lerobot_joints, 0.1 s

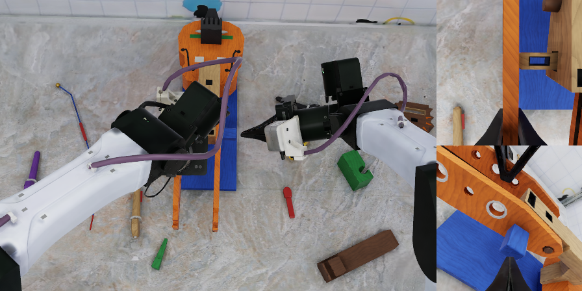R joints 12 120 80 -18 -67 -100, 409 -58 112, 1 94 -34, 71 23 66, 0. L joints -40 108 87 -48 -15 -35, 366 62 114, 44 -1 -90, -1 -100 0, 9. Camera 1 8 841, 47 -2 -88, 1 -100 2
{"right_j1.pos": 12.5, "right_j2.pos": 119.8, "right_j3.pos": 79.5, "right_j4.pos": -17.5, "right_j5.pos": -66.9, "right_j6.pos": -99.9, "right_grip.pos": 0, "left_j1.pos": -40.2, "left_j2.pos": 108.1, "left_j3.pos": 87.2, "left_j4.pos": -48.1, "left_j5.pos": -15.5, "left_j6.pos": -35.3, "left_grip.pos": 10}

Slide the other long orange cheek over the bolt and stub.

{"right_j1.pos": 12.5, "right_j2.pos": 119.8, "right_j3.pos": 79.5, "right_j4.pos": -17.5, "right_j5.pos": -66.9, "right_j6.pos": -99.9, "right_grip.pos": 0, "left_j1.pos": -40.5, "left_j2.pos": 108.3, "left_j3.pos": 87.5, "left_j4.pos": -48.6, "left_j5.pos": -15.5, "left_j6.pos": -35.5, "left_grip.pos": 0}
